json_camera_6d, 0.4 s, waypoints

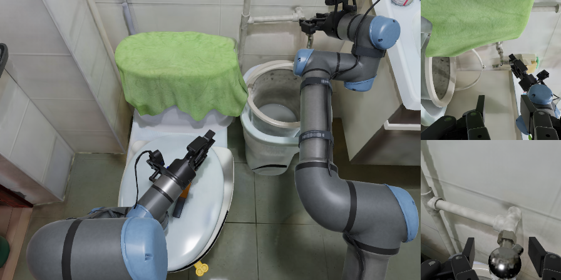R 325 -394 1074, -37 -42 83, 90 -39 21, 60. L 1 -6 958, 60 -71 37, 0 -47 -89, 40. Camera 1523, 0 -47 -88
{"right": {"position": [0.325, -0.394, 1.074], "rotation": [-0.234, -0.820, -0.522, 0.899, -0.387, 0.205], "gripper": 0.060}, "left": {"position": [0.001, -0.006, 0.958], "rotation": [-0.803, -0.527, 0.278, -0.001, -0.465, -0.885], "gripper": 0.040}}

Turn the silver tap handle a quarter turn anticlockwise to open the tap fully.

{"right": {"position": [0.334, -0.372, 1.030], "rotation": [-0.142, -0.848, -0.510, 0.963, -0.237, 0.125], "gripper": 0.060}, "left": {"position": [0.000, -0.006, 0.959], "rotation": [-0.803, -0.527, 0.277, 0.000, -0.465, -0.885], "gripper": 0.040}}
